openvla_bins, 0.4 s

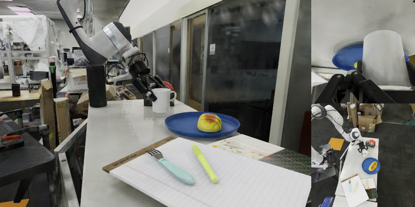R 18 -22 826, 59 77 -25, 59 -19 79, 70. Camera 238, 0 -98 -22

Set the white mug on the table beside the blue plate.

128 128 128 128 129 128 86
